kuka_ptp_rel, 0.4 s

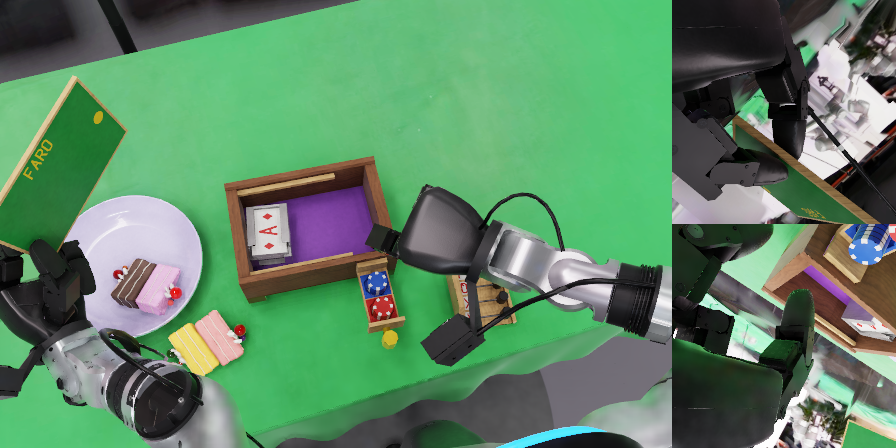R joints -31 -67 58 -22 -46 7 -9, 279 -109 122, 43 -2 -90, 46 86 20, 40, tips 14 57 132, 12 105 128, -32 41 64. L joints -55 11 118 53 33 -7 -50, 382 269 221, 45 -51 73, -76 -65 0, 5, tips 7 -79 119, 7 -90 126, -39 -44 57. Camera 72 59 771, 38 -13 -92, -34 -94 0

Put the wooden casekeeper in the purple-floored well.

R: PTP_REL {A1 5.40, A2 -4.97, A3 2.45, A4 3.36, A5 -3.39, A6 -3.14, A7 -8.13}
R: GRIP(35.6)
L: GRIP(0.0)
